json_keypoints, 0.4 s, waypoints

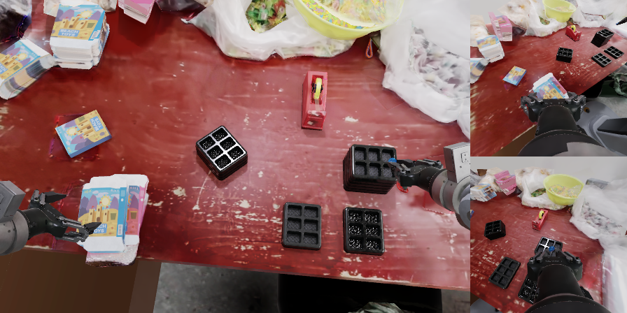R 538 -313 157, 61 23 -76, 36 -93 1, 19. L 362 351 166, 50 -28 -82, -50 -86 -1, 102. Camera 101 5 1010, 44 4 -90, 10 -100 0
{"right": {"points": [465.5, -340.2, 248.0, 531.5, -294.7, 156.5, 545.4, -331.2, 156.7]}, "left": {"points": [302.5, 384.8, 264.2, 331.6, 298.3, 165.4, 392.6, 403.4, 166.1]}}

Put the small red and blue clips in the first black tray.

{"right": {"points": [357.8, -214.4, 174.9, 433.5, -191.5, 83.7, 436.7, -218.2, 83.7]}, "left": {"points": [302.2, 384.7, 264.1, 331.3, 298.1, 165.3, 392.4, 403.4, 166.0]}}
